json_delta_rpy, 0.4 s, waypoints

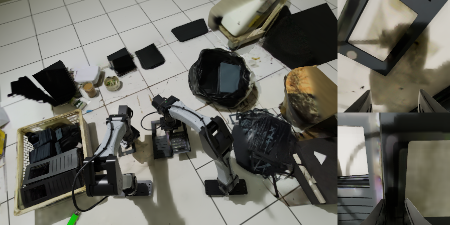R 286 32 78, -2 -1 -100, 14 -99 1, 19. L 215 237 80, -2 0 -100, 77 -64 -1, 45. Camera -85 28 963, 47 1 -88, -1 -100 -2

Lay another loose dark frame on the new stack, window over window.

{"right": {"position": {"x": 6.1, "y": 53.2, "z": 4.2}, "rotation": {"roll": 0.5, "pitch": -0.5, "yaw": 0.1}, "grip": 0.05}, "left": {"position": {"x": -19.3, "y": 18.3, "z": 4.6}, "rotation": {"roll": 0.1, "pitch": -0.7, "yaw": 31.4}}}
